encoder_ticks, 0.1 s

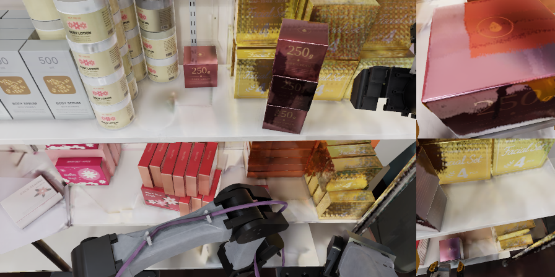R joints -27 45 65 -59 -13 -11, 217 -291 195, 77 -14 -62, -18 -98 0, 92. L joints -68 183 79 64 -52 -29, 277 -122 -358, 91 -15 -40, -19 -98 -6, 93. Camera -152 23 498, 67 -1 -74, -2 -100 0
1736,2559,2784,1375,1895,1924,92,1274,4126,2946,2776,1462,1715,93

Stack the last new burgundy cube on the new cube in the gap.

1736,2559,2784,1375,1895,1924,93,1259,4134,3008,2717,1452,1692,93
